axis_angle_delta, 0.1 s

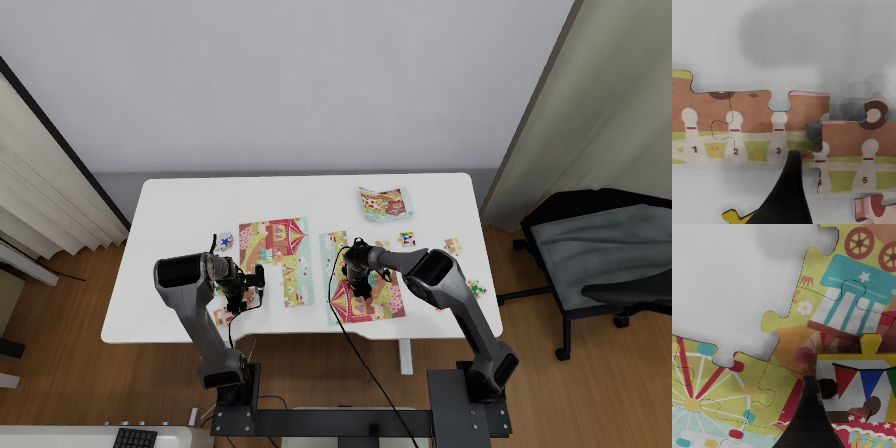R 278 -6 24, -1 1 -100, -91 -42 1, 51. L 243 345 28, -1 1 -100, -99 -17 1, 62. Camera -142 33 1144, 50 2 -87, -1 -100 -2

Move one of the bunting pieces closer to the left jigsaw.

right position: -0.1 0.1 -0.2; rotation: -0.72 -0.38 0.58 0.5; gripper: 4.9
left position: 0.2 -0.1 -0.1; rotation: 0.00 -0.28 -0.96 2.2; gripper: 5.9
